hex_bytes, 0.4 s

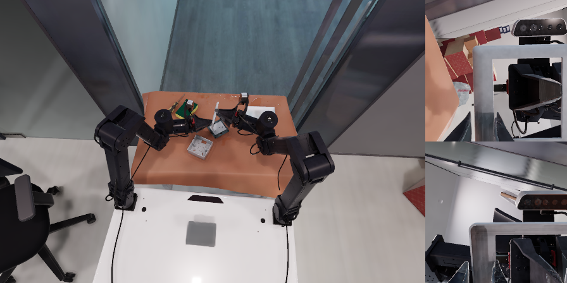R 28 714 490, -94 -11 33, -3 97 24, 20. L 1 786 492, 99 -1 14, 3 -97 -25, 16. Camera 979, 1 89 46, 100 -1 0

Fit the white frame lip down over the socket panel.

8037FA8018087E48009847FD7FC803800800800E7B
